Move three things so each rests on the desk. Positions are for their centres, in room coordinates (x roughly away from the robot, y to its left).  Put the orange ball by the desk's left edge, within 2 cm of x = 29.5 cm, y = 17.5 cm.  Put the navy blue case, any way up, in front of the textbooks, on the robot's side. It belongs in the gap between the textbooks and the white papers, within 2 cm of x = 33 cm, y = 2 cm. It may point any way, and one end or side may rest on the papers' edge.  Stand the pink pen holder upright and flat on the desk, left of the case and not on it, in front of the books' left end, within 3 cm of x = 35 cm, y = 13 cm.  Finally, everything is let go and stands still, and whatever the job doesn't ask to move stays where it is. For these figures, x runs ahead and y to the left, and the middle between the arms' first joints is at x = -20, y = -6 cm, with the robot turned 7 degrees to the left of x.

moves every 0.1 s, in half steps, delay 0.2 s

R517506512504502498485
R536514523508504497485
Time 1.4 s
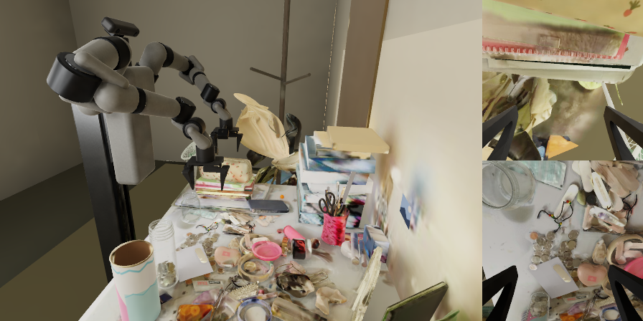C519 R473595449501600500600499491090e415508400 L484593539501600500400501509089e435506599

R562526542514508495478
R576536555517510492487
R583540566521510492478e559568525
R583542570521510492486e557570531
R589536570521510490482
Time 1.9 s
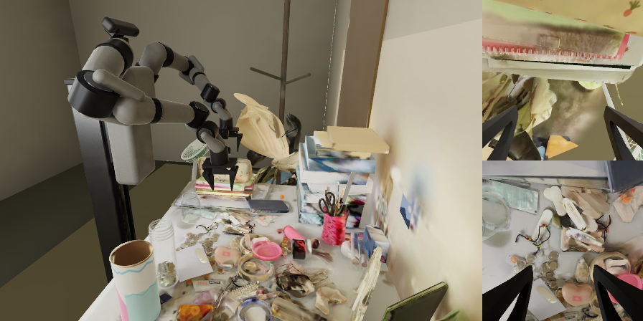C519 R488601459506599512599496484053e424519403 L484593539501600500400501509089e435506599

R589534574523508490490
R583540572523510492494
R583540572521510490500
R585538574521510490500
R587534574521512490500
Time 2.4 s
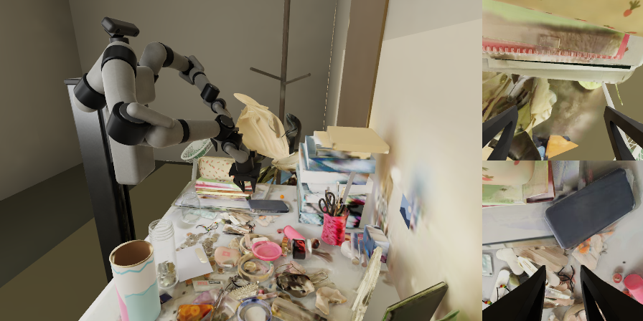C519 R508608473516595526596491474034e435535412 L484593539501600500400501509089e435506599

R585532566519514488500
R581530567519514490500
R564528558515512493500
R553524551511510491500
R538516539507508493500
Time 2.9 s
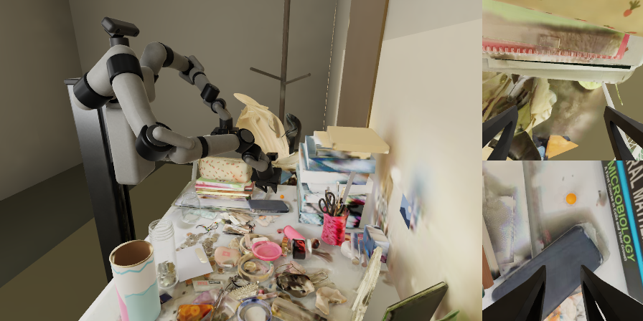C519 R531617489528588539591489460034e444550428 L484593539501600500400501509089e435506599

R527514528506506495500
R515508513
R506504503
R502502498
R502502498
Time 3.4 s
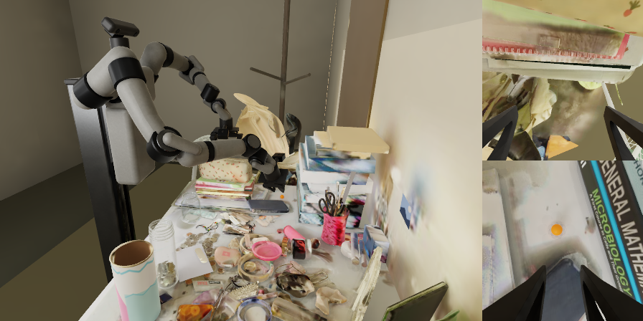C519 R536619495532585542589488457034e446554435 L484593539501600500400501509089e435506599

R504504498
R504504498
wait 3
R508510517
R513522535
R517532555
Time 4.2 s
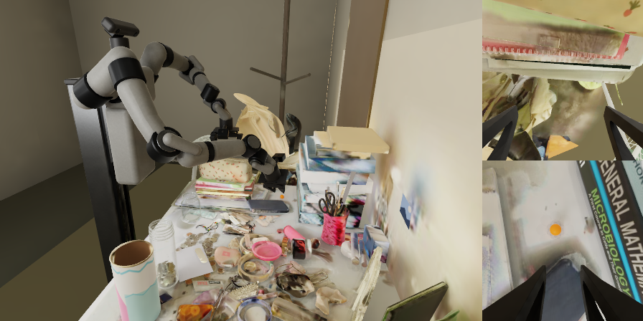C519 R537620495533585541589487456034e447554438 L484593539501600500400501509089e435506599

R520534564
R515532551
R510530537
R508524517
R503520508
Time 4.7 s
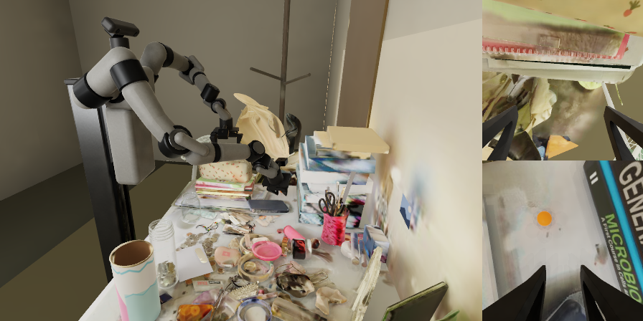C519 R541628506533584542589487456034e451556449 L484593539501600500400501509089e435506599

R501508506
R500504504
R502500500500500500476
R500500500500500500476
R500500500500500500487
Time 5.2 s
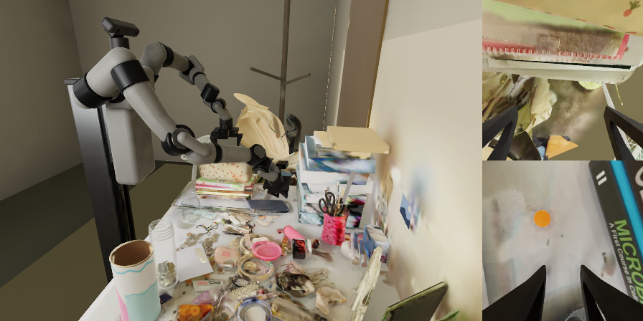C519 R542631507533585542589487456022e452556453 L484593539501600500400501509089e435506599

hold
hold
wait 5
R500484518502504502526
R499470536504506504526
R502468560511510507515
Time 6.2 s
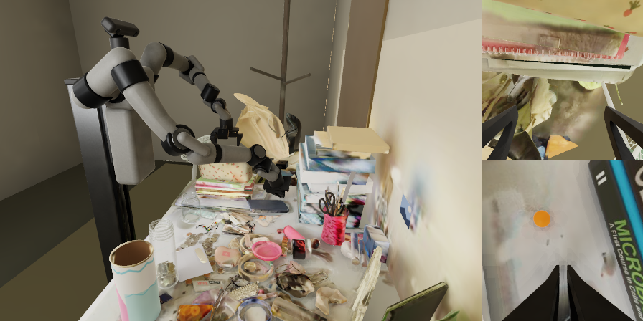C519 R542631507533585541589487455019e452555455 L484593539501600500400501509089e435506599

R503476572515514509500
R506500558513514509500
R500526544509508507500
R500530526504504504500
R500520516
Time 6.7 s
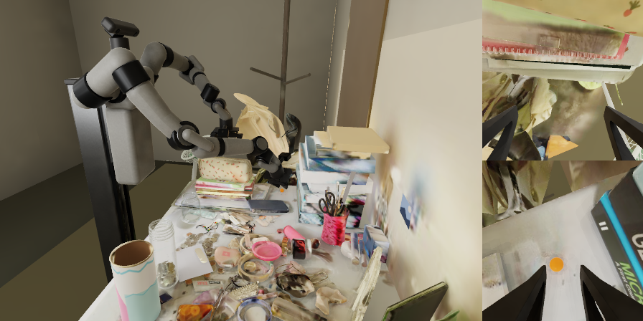C519 R544628520533583546584496446033e454554463 L484593539501600500400501509089e435506599

R503506512
R503502508
R500500504500500500476
R500498502500500500476
R502498502500500500488
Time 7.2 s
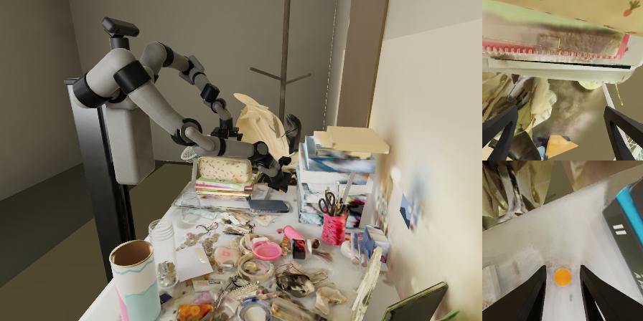C519 R544632522533583546584497446022e455553468 L484593539501600500400501509089e435506599

hold
hold
hold
R500500498500498500505
hold
